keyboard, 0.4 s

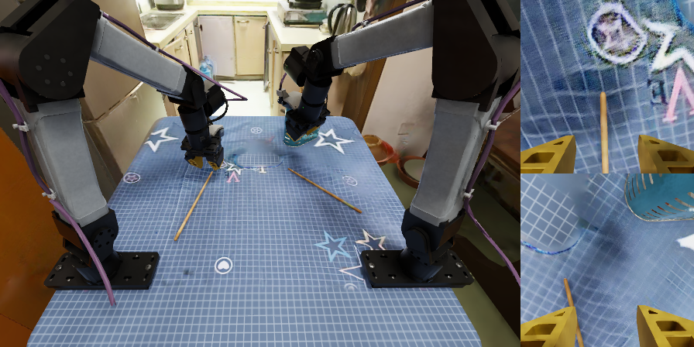R 119 363 593, -6 94 33, 81 -14 57, 35. L -148 429 531, 6 99 12, 98 -4 -21, 37. Camera 478, 0 66 76, 100 0 0

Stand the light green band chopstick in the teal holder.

R> f28 s30 k11 q4 l4 L> x1
